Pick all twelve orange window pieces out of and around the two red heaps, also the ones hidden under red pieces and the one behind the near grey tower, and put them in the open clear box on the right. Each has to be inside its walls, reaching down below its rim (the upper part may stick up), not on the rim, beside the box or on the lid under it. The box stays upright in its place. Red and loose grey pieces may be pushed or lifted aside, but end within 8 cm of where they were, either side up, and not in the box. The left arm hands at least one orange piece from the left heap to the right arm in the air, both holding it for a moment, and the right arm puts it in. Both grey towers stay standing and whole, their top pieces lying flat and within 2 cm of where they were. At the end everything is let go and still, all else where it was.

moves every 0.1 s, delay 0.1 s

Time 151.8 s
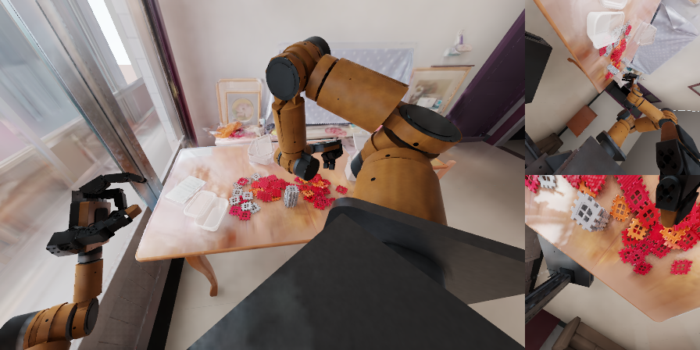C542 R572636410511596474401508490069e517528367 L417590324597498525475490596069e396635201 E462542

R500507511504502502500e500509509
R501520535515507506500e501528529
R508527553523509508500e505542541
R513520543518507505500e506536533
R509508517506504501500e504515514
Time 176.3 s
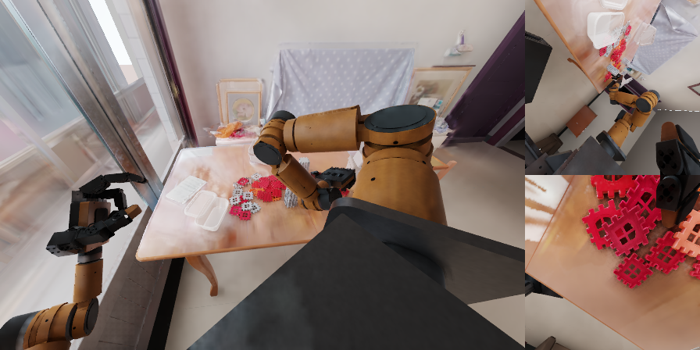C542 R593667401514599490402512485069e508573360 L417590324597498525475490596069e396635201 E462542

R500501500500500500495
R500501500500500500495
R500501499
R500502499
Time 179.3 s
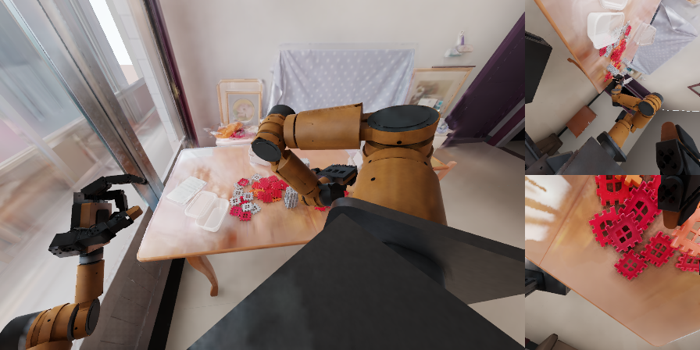C542 R591661402514598489402512485050e504568359 L415590325597498525475490596069e394634202 E462542

Re501500505
Re503499513
Re504498515
Re504498515
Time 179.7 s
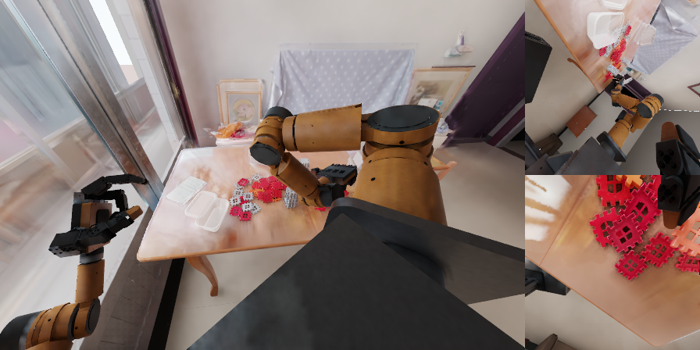C542 R591661402514598489402512485050e503568356 L415590325597498525475490596069e394634202 E462542

Re504499514
Re504499514
R499497504501500500500e500498498
R498488516502501499500e501490508
R498477529504503498500e505476523
R500466538505507497500e511465535
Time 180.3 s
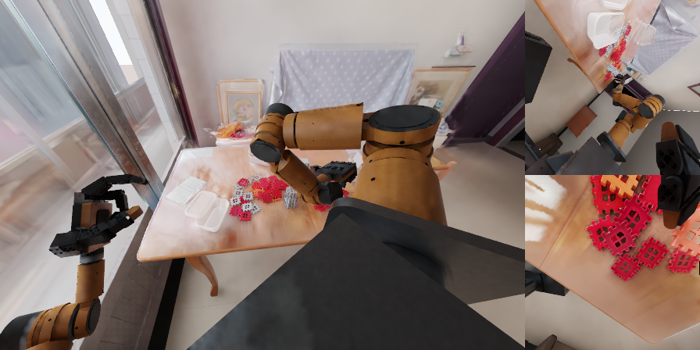C542 R590656409516598492402515487050e505562361 L415590325597498525475490596069e394634202 E462542

R504457540505510497500e518454541
R510451539504512498500e526447543
R518450532502514498500e534445541
R524451523501516499500e541447538
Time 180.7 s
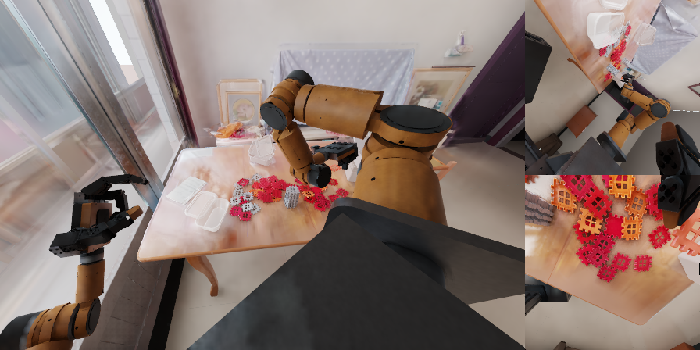C542 R595636424521598492402521505050e515543377 L415590325597498525475490596069e394634202 E462542

R527457512499517500500e546450533
R527465503497516501500e547458527
R525474497496514501500e543467520
R519482495496511501500e534477514
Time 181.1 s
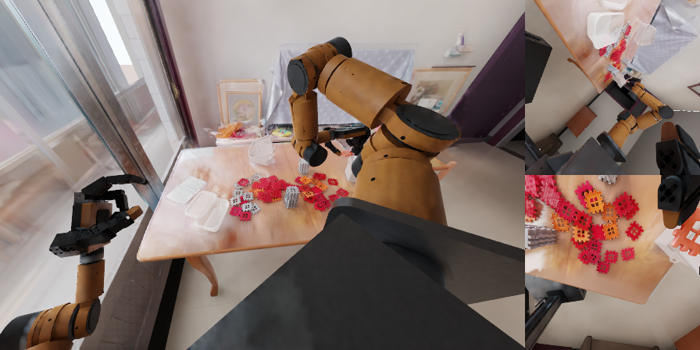C542 R607620426519597483406523526050e532526388 L415590325597498525475490596069e394634203 E462542

R511491496498506502500e521486507
R504497499e508494502
hold
hold
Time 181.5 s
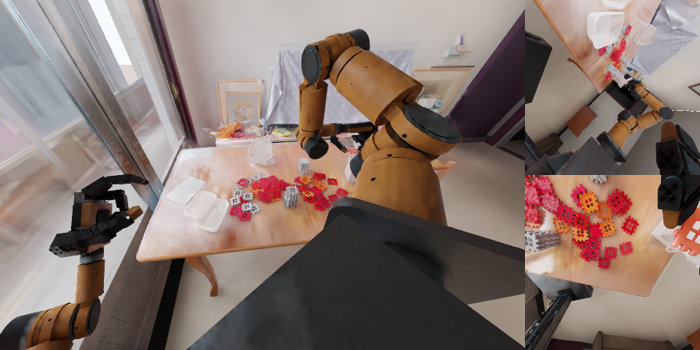C542 R610618425516597480407522530051e540521392 L415590325597498525475490596069e394634202 E462542

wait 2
R508500503500502500500e506501505
R529502508500504499500e521504516
R552504511500507499500e538508525
R567504508499509498500e548509527
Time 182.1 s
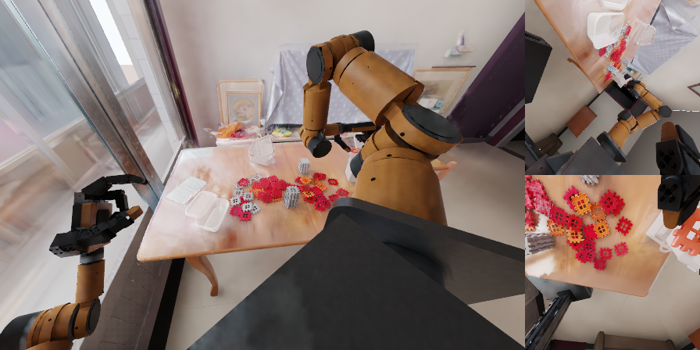C542 R621619429516597479409523535051e548523396 L415590325597498525475490596069e394634203 E462542

R565502502499508498500e546509522
R545501498500506499500e532505512
R518500498e513503505
R503500500
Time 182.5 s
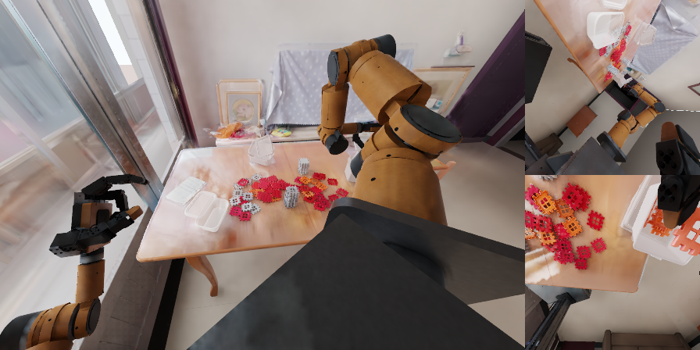C542 R640619429516596477413524543051e561525403 L415590325597498525475490596069e394634202 E462542

hold
hold
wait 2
R501506500
R502512501
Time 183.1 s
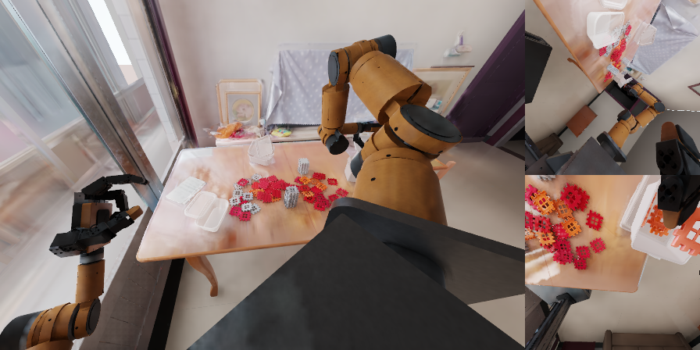C542 R640621429516596478413524543051e561527403 L415590325597498525475490596069e394634202 E462542

R502509500
R501506500
R500506500
R500504500
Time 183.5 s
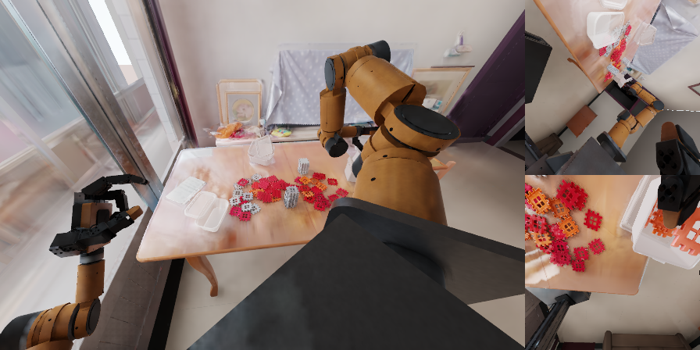C542 R641624429516596478413524543051e560530405 L415590325597498525475490596069e394634202 E462542

R500502500
R500501500500500500520
R500500500500500500520
R500500500500500500506
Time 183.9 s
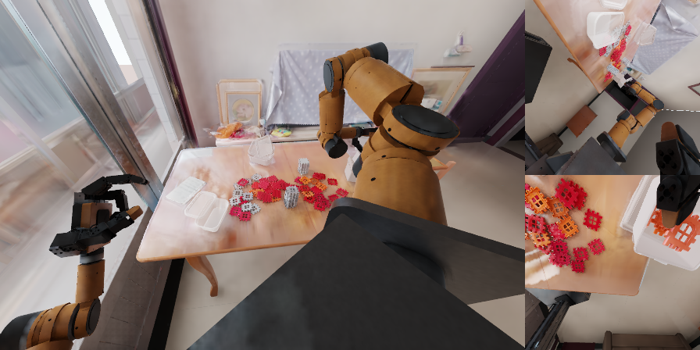C542 R641625429516596477413525543070e559531405 L415590325597498525475490596069e394634202 E462542

hold
hold
hold
hold
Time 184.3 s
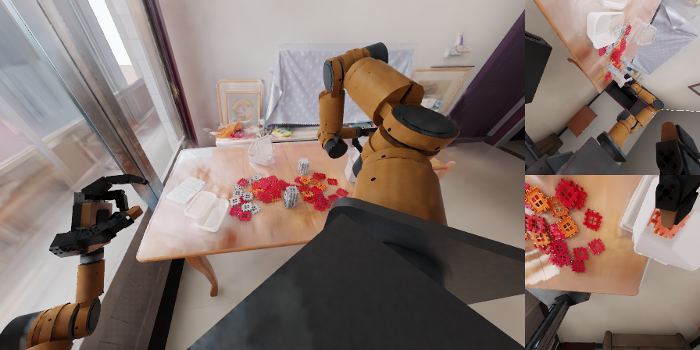C542 R641625429516596477413525543069e559530405 L415590325597498525475490596069e394634202 E462542

R500496500
R500493500
R500490500
R500487500
R499486500
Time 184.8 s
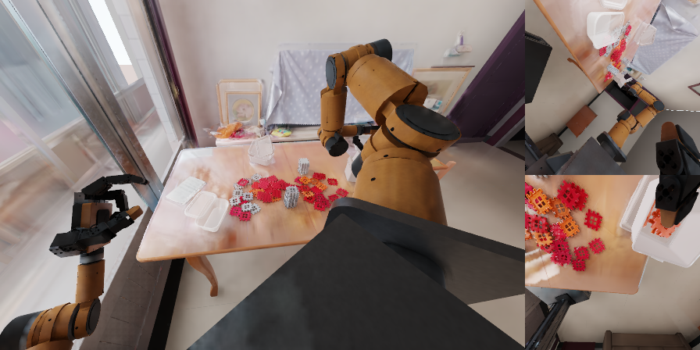C542 R641621429516596477413525543069e561527403 L415590325597498525475490596069e394634202 E462542

R499486501
R500486501
R500486500
R500486500
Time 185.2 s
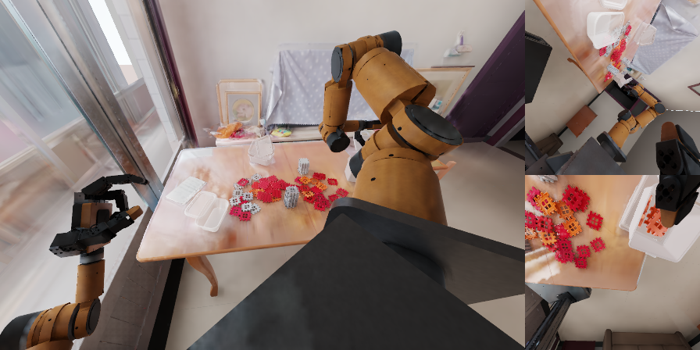C542 R641615429516596477413525543069e563522401 L415590325597498525475490596069e394634202 E462542

R500487500
R499493501
R499498501
hold
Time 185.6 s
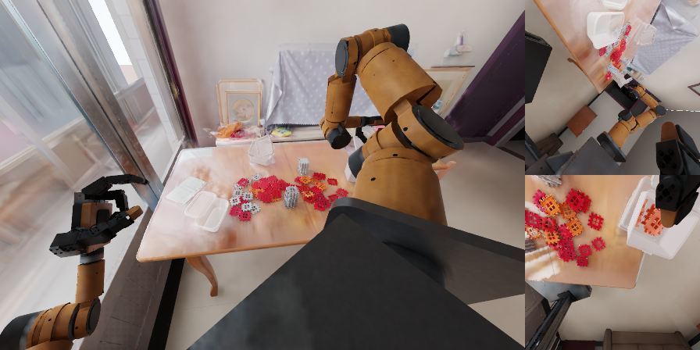C542 R641612429516596478413524543069e564519399 L415590325597498525475490596069e394634202 E462542

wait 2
R502497500500499498500e497502501
R508491502501498494500e491507502
R514484506502497488500e484514504
R517476509503495483500e477522506
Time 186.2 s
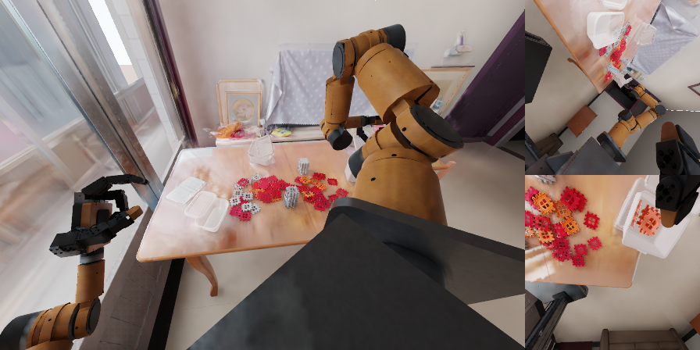C542 R644608430526595480415532541069e560523400 L415590325597498525475490596069e394634202 E462542

R518470512503492479500e472529505
R515465515502489476500e470537505
R510464519501486474500e470545504
R503466522500484474500e471553503
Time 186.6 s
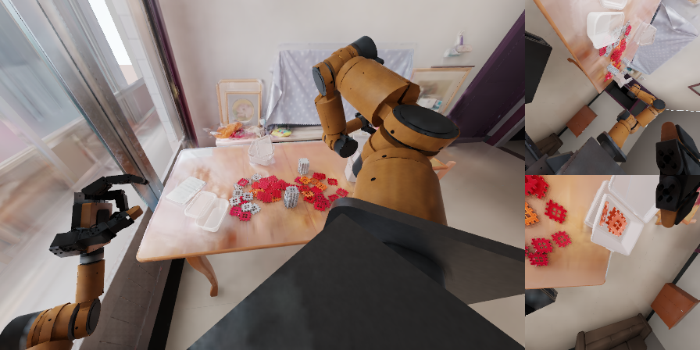C542 R650594438559580492425559530069e548539402 L415590325597498525475490596069e394634202 E462542

R496472524498481474500e475559500
R489479525496479475500e481564497
R484489524493479477500e487565493
R481499522491479480500e493564490
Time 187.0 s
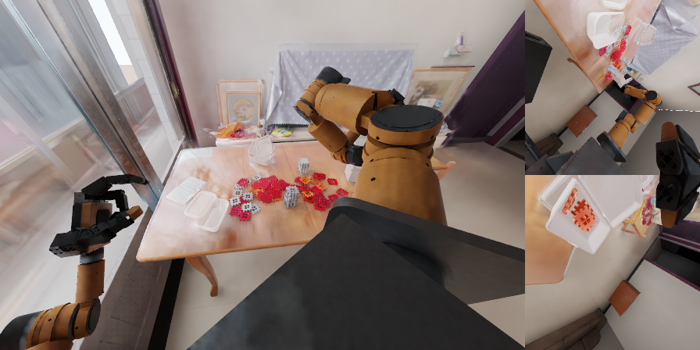C542 R645585449583554511445583505069e540564401 L415590325597498525475490596069e394634202 E462542

R480508518489481482500e499560487
R481515513488483485500e504555486
R485519509488485488500e507547486
R489519505489488491500e509539487
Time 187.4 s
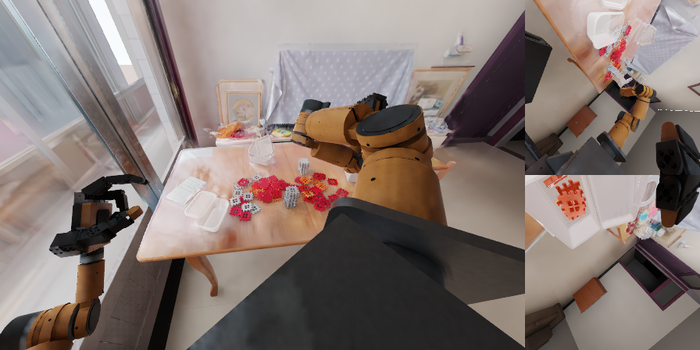C542 R637590455588539527467592478069e540586396 L415590325597498525475490596069e394634202 E462542

R493516502492491494500e507528489
R496510501495495496500e505516494
R499504500e502505498
hold
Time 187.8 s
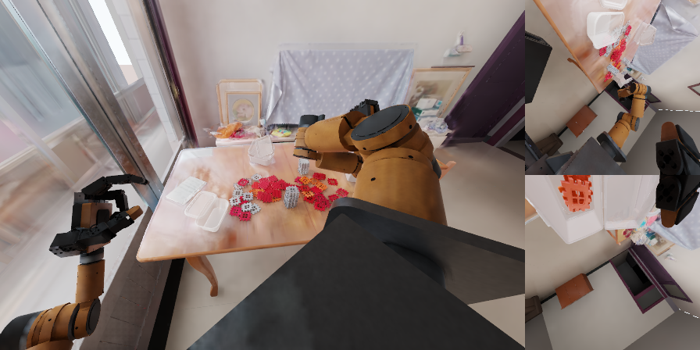C542 R635595456588536532474591468069e542596393 L415590325597498525475490596069e394634202 E462542

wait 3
R499499501500499500500e501502499
R494497504500495498500e503511494
R488496509500490496500e508523488
R481497512499485495500e513532482
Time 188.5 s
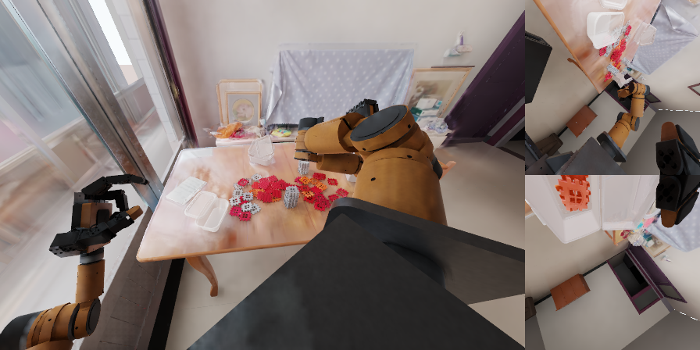C542 R632594458586534539479592467069e545602389 L415590325597498525475490596069e394634202 E462542

R472502513497480495500e519539476
R464511512494476495500e526544469
R458523508490473496500e534546462
R453537500485471498500e540544456
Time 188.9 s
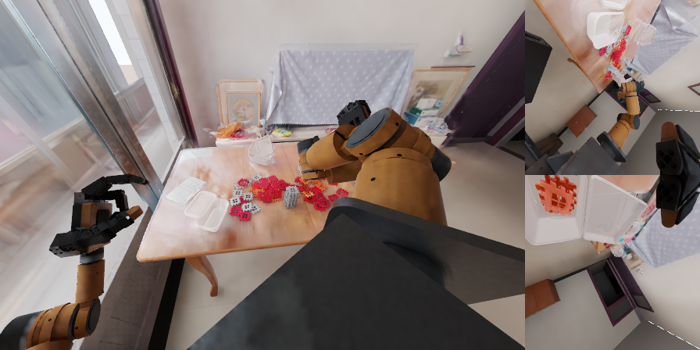C542 R617598463568534565498589455069e555618376 L415590325597498525475490596069e394634202 E462542

R452550489480470500500e546539451
R455562476476471502500e551532447
R461570462472473503500e553524445
R470572449469476505500e553515444
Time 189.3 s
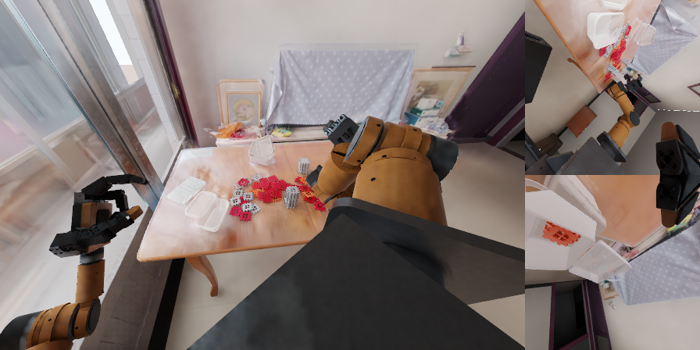C542 R596624454534562571520569430069e575632355 L415590325597498525475490596069e394634202 E462542

R480569439468481507500e551507445
R488562433468485507500e546499448
R495551431469488507500e541494454
R501539436472492507500e535490460
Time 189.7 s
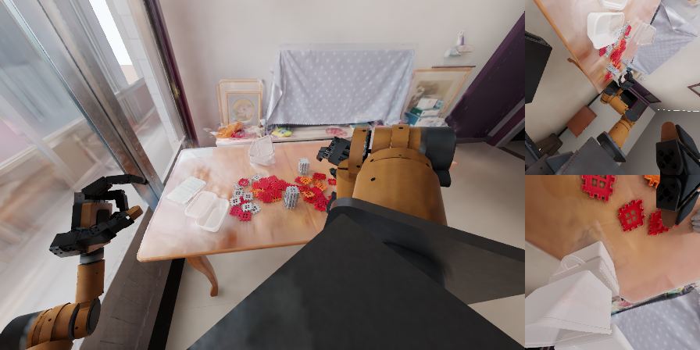C542 R589650426509592538534533412069e594633334 L415590325597498525475490596069e394634203 E462542

R504528446477495506500e528489467
R504518459484497504500e519491476
R503510476491499502500e510494486
R502504491496500501500e504498495
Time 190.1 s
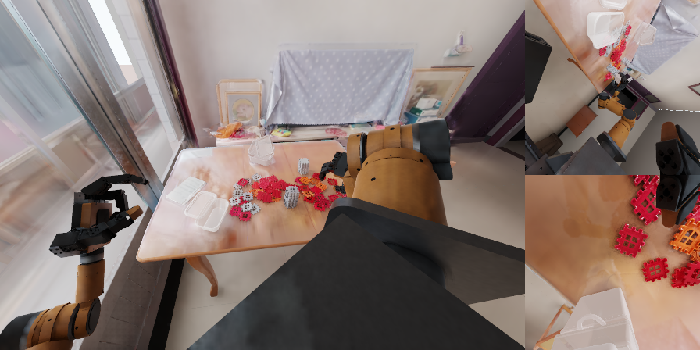C542 R590658408501599514536513408069e603630323 L415590325597498525475490596069e394634202 E462542

R501500499
R500499500
hold
hold
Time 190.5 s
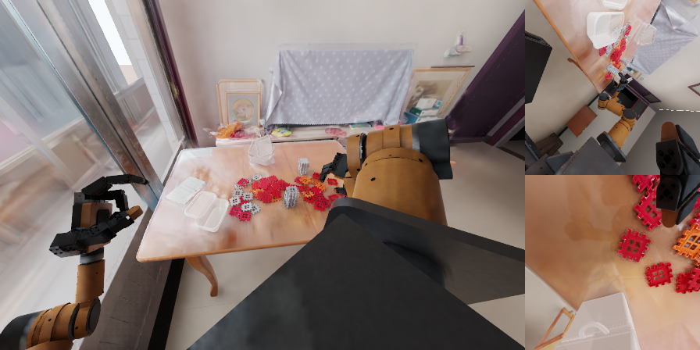C542 R590659408501599513536512408069e603630323 L415590325597498525475490596069e394634202 E462542

hold
R494506506e497502504
R482517516500498500500e491504512
R478518517e490505514
R488507508e495502507
R497501501
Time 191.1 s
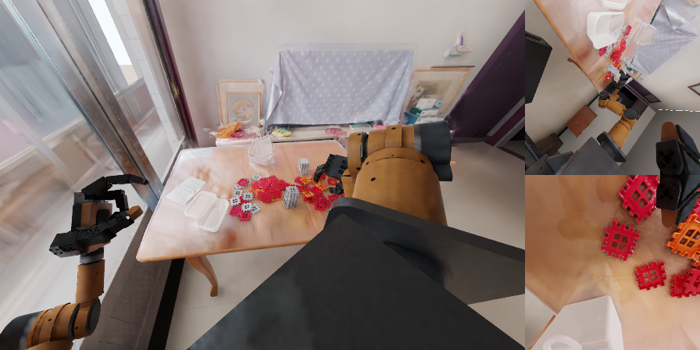C542 R584664413501599513538512408069e601631326 L415590325597498525474490596069e394634202 E462542

hold
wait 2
R499504500500499500500
R497508501499498501500
R497507501
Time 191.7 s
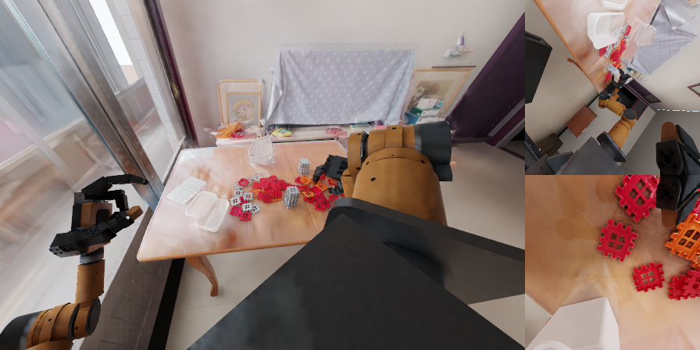C542 R584666413500599513539512409069e601631326 L415590325597498525475490596069e394634202 E462542

R499505500
R500503499
R499502500
R499502500500500500494
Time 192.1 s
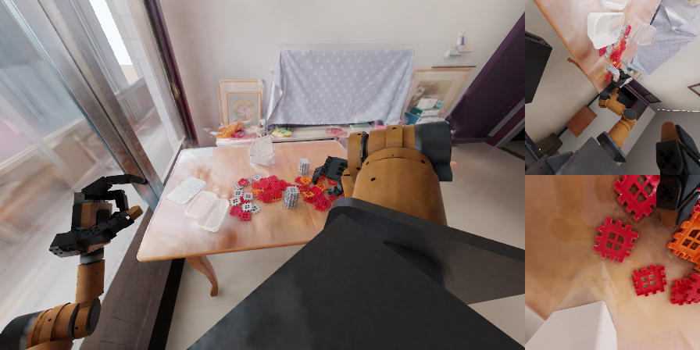C542 R583668413500599513539512409069e601631327 L415590325597498525475490596069e394634202 E462542

R500501500500500500494
R500501500
Re495502502
R500500500500500500488e495502502
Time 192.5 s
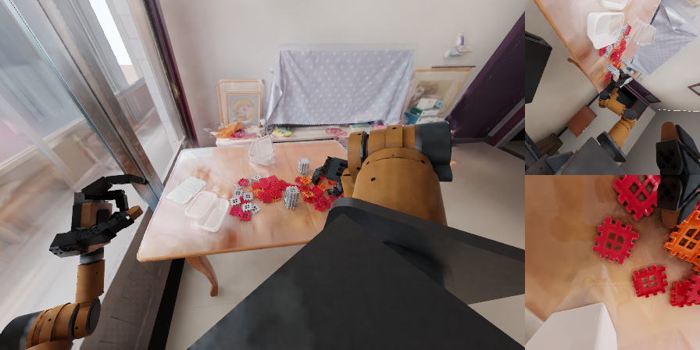C542 R583668413500599512539512409063e600632327 L415590325597498525475490596069e394634202 E462542

R500500500501500500488
hold
hold
hold
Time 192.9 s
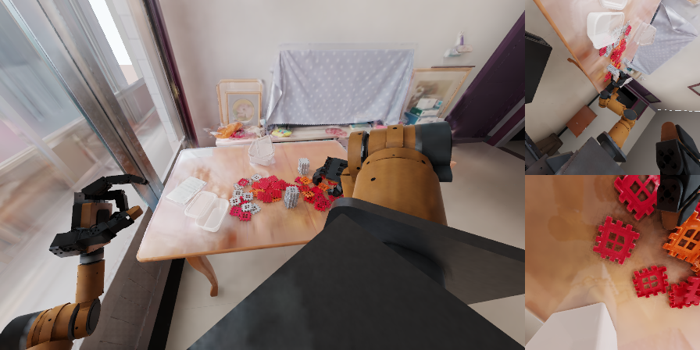C542 R583668413500599513540512409050e599632328 L415590325597498525475490596069e394634202 E462542

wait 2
R500498500
R500496500
R496493499
R493490498
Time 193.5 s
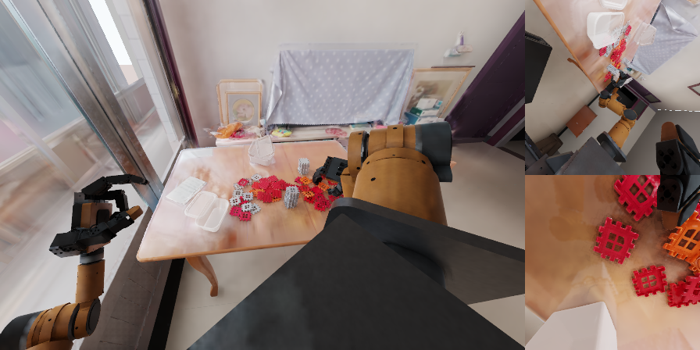C542 R583667413500599513540512409050e599632327 L415590325597498525475490596069e394634202 E462542

R492489498
R492489498
R492489498
R492490498e487503503
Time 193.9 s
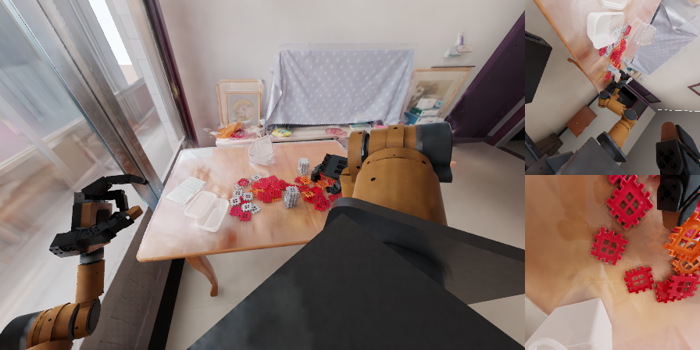C542 R579662412500599513540512409050e596633326 L415590325597498525475490596069e394634202 E462542

R491490498e485504504
R491488500
R492489498
R492489498
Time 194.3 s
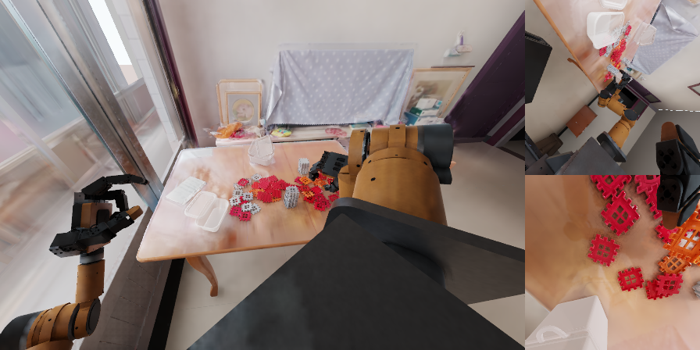C542 R575658411500599513540512409050e591634327 L415590325597498525475490596069e394634202 E462542

R492489498e485503506
R492489498e483503508
R495487500
R499486500
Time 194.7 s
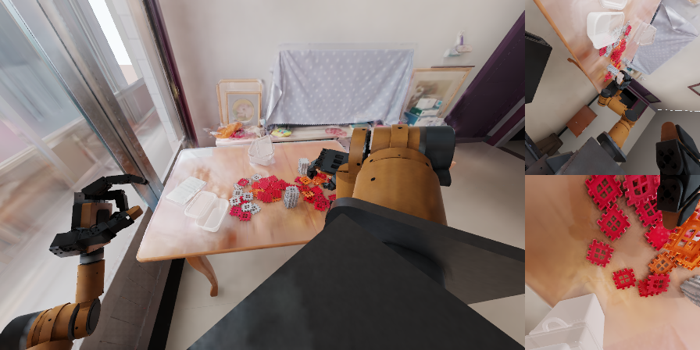C542 R572653410500599513540512409050e588635329 L415590325597498525475490596069e394634202 E462542

R500488501
R500494501e494501508
Re493501507
hold
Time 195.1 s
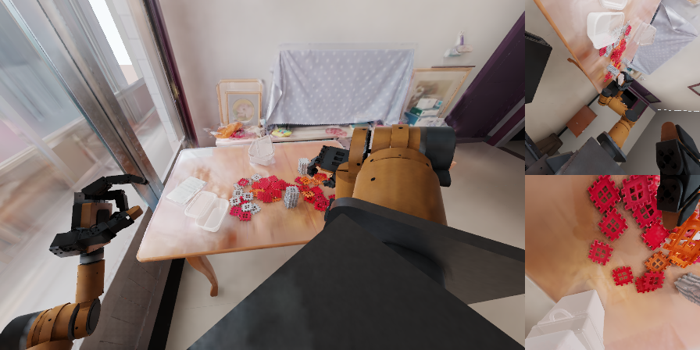C542 R572650411500599513540512409050e587635330 L415590325597498525475490596069e394634202 E462542

hold
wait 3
R500499502e498500501
R498496508503502500500e494501504
R495492518507503501500e488501506
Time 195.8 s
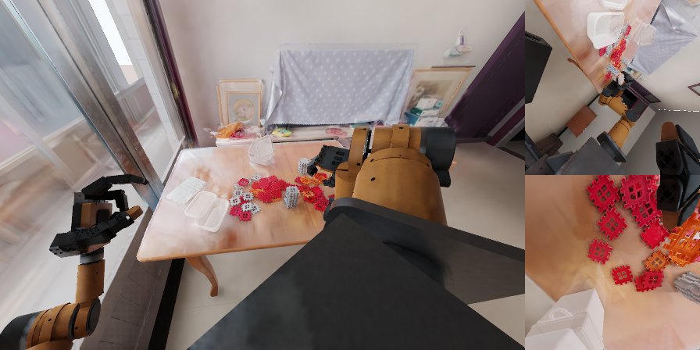C542 R572649412500599515538514409050e585635332 L415590325597498525475490596069e394634202 E462542

R493487526511504501500e484501511
R493482534514506501500e478501515
R493476540516507502500e474500520
R493471545518509503500e470498523
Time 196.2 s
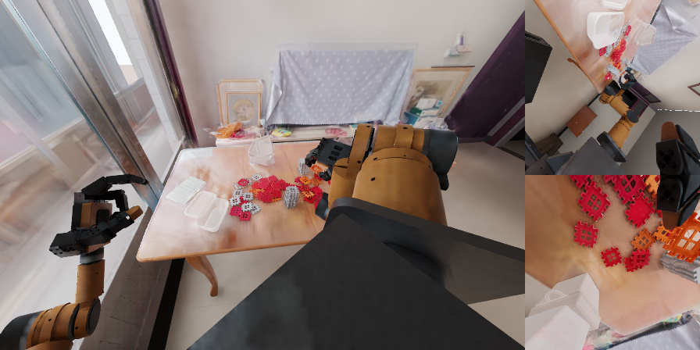C542 R570641427501594535531533411050e576635338 L415590325597498525475490596069e394634202 E462542

R495465548519511503500e465495524
R499459549520513503500e462492527
R503455549521516504500e458488528
R508452547521518504500e455483529
